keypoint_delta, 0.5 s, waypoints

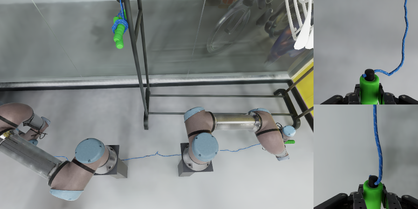R 1041 1402 420, 34 94 1, -3 0 100, 32. L -1039 1272 355, -33 94 -4, 16 1 -99, 31. Camera 1506, -1 87 50, 100 1 0

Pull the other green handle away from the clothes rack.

R500500500499500532501500469 L407606502489497536503499476
